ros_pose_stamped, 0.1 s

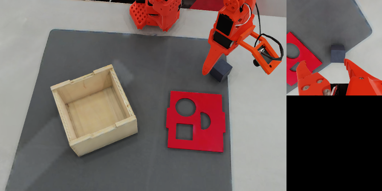R 113 136 66, 2 4 -100, -80 61 1, 58. Camera 428 33 521, -43 -6 -90, -12 99 -1
pose: {position: {x: 0.1128, y: 0.1364, z: 0.0662}, orientation: {x: -0.444, y: 0.896, z: 0.015, w: 0.017}}
gripper: {position: 0.0579}

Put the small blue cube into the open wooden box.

pose: {position: {x: 0.1099, y: 0.1443, z: 0.0644}, orientation: {x: -0.437, y: 0.899, z: 0.011, w: 0.007}}
gripper: {position: 0.0578}
